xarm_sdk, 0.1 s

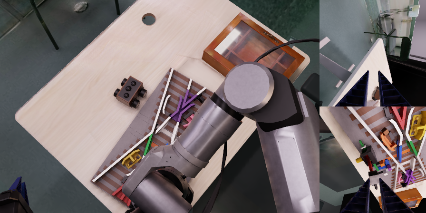R 255 -163 120, 12 -25 -96, 99 9 10, 22. L 442 210 115, 81 -14 -57, 56 -9 82, 21. Camera 169 -56 1024, 29 -16 -94, -48 -88 0
right.set_servo_cartesian([255.5, -162.6, 120.3, 174.3, 14.9, 93.6])
right.set_gripper_position(179)
left.set_servo_cartesian([442.4, 209.8, 115.1, 124.8, 0.4, 80.3])
left.set_gripper_position(169)

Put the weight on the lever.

right.set_servo_cartesian([250.8, -162.2, 120.1, 172.1, 13.6, 101.6])
right.set_gripper_position(148)
left.set_servo_cartesian([442.6, 210.1, 115.3, 124.8, 0.5, 80.3])
left.set_gripper_position(178)
